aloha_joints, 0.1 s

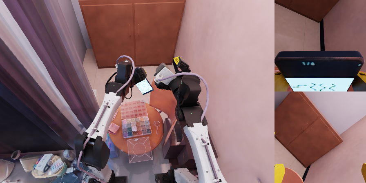R joints 3 63 76 -10 -7 -50, 366 -138 481, 98 19 4, 9 -64 76, 93. L joints -19 96 99 -31 6 -38, 466 -3 350, 80 -38 -46, -5 -81 58, 75. Camera -111 17 894, 65 -3 -76, -6 -100 -2
[-0.339, 1.670, 1.730, -0.540, 0.101, -0.671, 0.80, 0.059, 1.108, 1.319, -0.179, -0.123, -0.872, 0.99]

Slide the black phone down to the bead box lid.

[-0.382, 1.595, 1.597, -0.444, 0.074, -0.554, 0.36, 0.021, 1.120, 1.352, -0.221, -0.110, -0.874, 1.00]
